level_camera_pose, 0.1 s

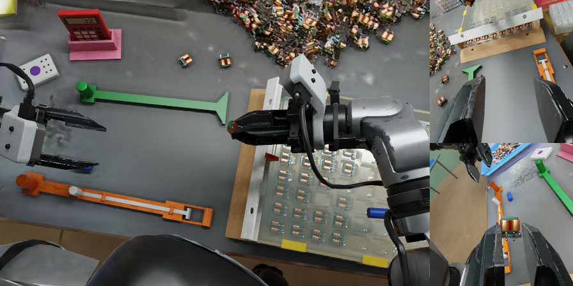R 35 563 153, -96 28 4, 20 58 79, 18. L -159 577 133, 92 39 -11, -23 29 -93, 41. Camera 724, 0 97 23, 100 0 0
R509641288404528504520558579018 L460644283592539489477529407041

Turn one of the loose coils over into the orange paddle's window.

R508642288406535502522554582004 L456647282588547490476525406042
